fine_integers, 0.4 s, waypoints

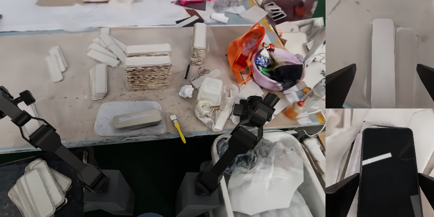R 393 -502 39, 56 -10 -82, -17 -98 0, 78. L 308 657 145, 38 30 -87, 63 -78 0, 86. Camera -180 -38 947, 54 0 -84, 3 -100 2
39263,-50239,3924,29389,-2574,9245,7808,30795,65749,14527,-27277,-9610,-7106,8600

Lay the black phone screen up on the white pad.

39247,-42876,13129,29842,-550,9410,6704,30786,65737,14498,-27282,-9614,-7098,8588
